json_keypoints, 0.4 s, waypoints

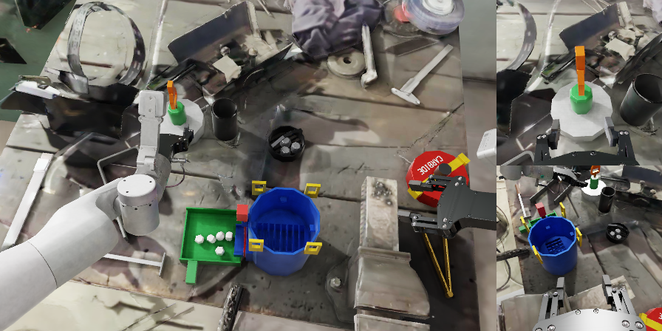R 463 -115 272, 25 78 -57, 95 -31 0, 48. L 631 326 93, 87 10 -49, 11 -99 0, 58. Camera 169 87 879, 46 7 -89, 16 -99 0
{"right": {"points": [432.8, -209.2, 340.5, 430.6, -104.8, 272.2, 495.3, -125.6, 272.1]}, "left": {"points": [527.3, 314.8, 151.4, 635.7, 287.7, 92.7, 627.1, 365.1, 92.9]}}

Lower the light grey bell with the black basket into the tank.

{"right": {"points": [433.0, -209.2, 340.4, 430.3, -104.8, 272.2, 495.5, -125.6, 272.0]}, "left": {"points": [589.6, 320.2, 121.2, 699.0, 293.7, 64.4, 690.1, 371.0, 64.5]}}
